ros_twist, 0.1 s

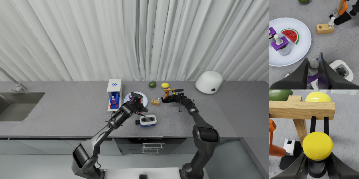R 525 -308 88, 80 13 -59, 15 -99 0, 22. L 352 -2 220, 63 -34 -70, -48 -88 0, 13. Camera -64 31 822, 69 0 -73, -2 -100 -2

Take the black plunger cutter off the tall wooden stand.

right_twist: {linear: {x: -0.055, y: 0.001, z: 0.004}, angular: {x: 0.00, y: 0.00, z: 0.00}}
right_gripper: {position: 0.000}
left_twist: {linear: {x: 0.051, y: 0.143, z: 0.029}, angular: {x: -0.01, y: -0.06, z: -0.08}}
left_gripper: {position: 0.000}
